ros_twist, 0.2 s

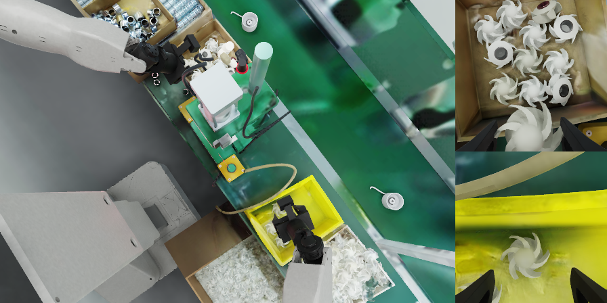R 495 -250 61, 9 44 -89, 98 -17 1, 62. L 502 297 136, 47 -4 -88, -8 -100 0, 51. Camera 397 -85 1117, 6 9 -99, 82 -58 -1

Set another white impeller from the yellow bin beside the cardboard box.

right_twist: {linear: {x: -0.017, y: -0.016, z: -0.002}, angular: {x: 0.10, y: 0.00, z: -0.24}}
right_gripper: {position: 0.062}
left_twist: {linear: {x: -0.002, y: -0.003, z: -0.003}, angular: {x: 0.00, y: 0.00, z: 0.00}}
left_gripper: {position: 0.010}
